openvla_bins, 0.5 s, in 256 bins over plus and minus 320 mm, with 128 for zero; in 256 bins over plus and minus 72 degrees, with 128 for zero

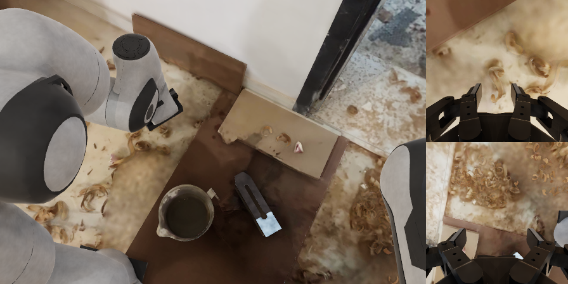R 367 98 696, 0 35 94, -24 91 -34, 85. L -148 -61 985, 0 35 94, -83 53 -19, 42. Camera 946, 0 -35 -94

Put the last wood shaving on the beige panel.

128 128 128 128 128 128 255 129 130 134 128 128 128 126
